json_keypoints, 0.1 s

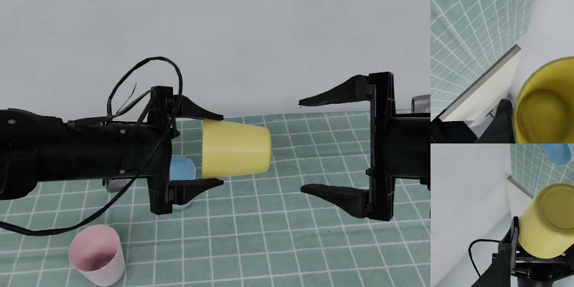R 296 -97 274, 42 80 -43, -72 1 -70, 87. L 331 21 237, 39 -81 -44, 72 -3 69, 74. Camera 29 6 575, 68 2 -74, -1 -100 -3
{"right": {"points": [245.1, -192.4, 325.8, 334.5, -97.0, 311.7, 257.6, -96.2, 237.1]}, "left": {"points": [284.3, 118.4, 290.0, 364.4, 19.6, 269.6, 296.7, 22.4, 204.9]}}

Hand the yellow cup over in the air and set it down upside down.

{"right": {"points": [246.4, -191.3, 326.9, 334.2, -94.7, 313.7, 258.0, -93.8, 239.9]}, "left": {"points": [282.2, 118.9, 293.5, 358.7, 18.9, 272.9, 296.1, 21.1, 212.7]}}
